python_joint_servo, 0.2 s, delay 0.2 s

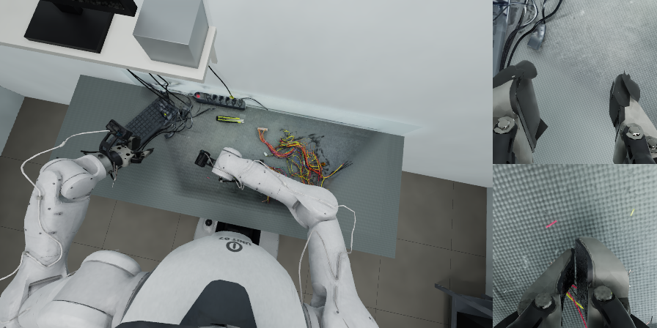R joints -25 -91 -1 -73 -34 0 71, 338 126 57, 5 20 -98, 98 -22 1, 0. L joints 129 -42 -133 -122 26 -23 -53, 336 419 235, 62 -26 -74, -39 -92 0, 50. Camera 253 0 900, 14 3 -99, 20 -98 0
right.servo_j([-0.439, -1.582, -0.009, -1.268, -0.587, -0.003, 1.245])
right.gripper.move(0.000)
left.servo_j([2.254, -0.729, -2.328, -2.134, 0.447, -0.398, -0.919])
left.gripper.move(0.050)

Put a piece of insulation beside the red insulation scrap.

right.servo_j([-0.531, -1.795, -0.054, -1.113, -0.631, 0.136, 1.215])
